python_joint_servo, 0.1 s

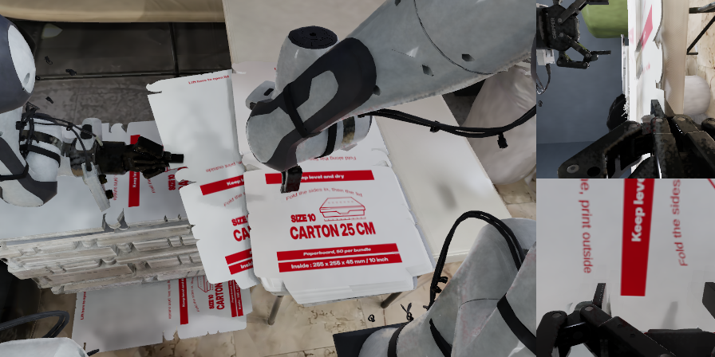R joints 56 3 -35 -153 5 156 -76, 396 -129 80, 0 1 -100, -100 0 0, 88. L joints 6 54 4 -109 -78 85 71, 491 87 34, -10 -99 -4, 0 4 -100, 3. Camera -42 35 747, 53 -17 -83, -17 -98 9
right.servo_j([0.977, 0.051, -0.611, -2.664, 0.082, 2.719, -1.319])
right.gripper.move(0.088)
left.servo_j([0.101, 0.938, 0.061, -1.895, -1.354, 1.482, 1.238])
left.gripper.move(0.003)

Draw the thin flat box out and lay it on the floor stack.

right.servo_j([0.997, 0.033, -0.596, -2.681, 0.057, 2.723, -1.259])
left.gripper.move(0.000)
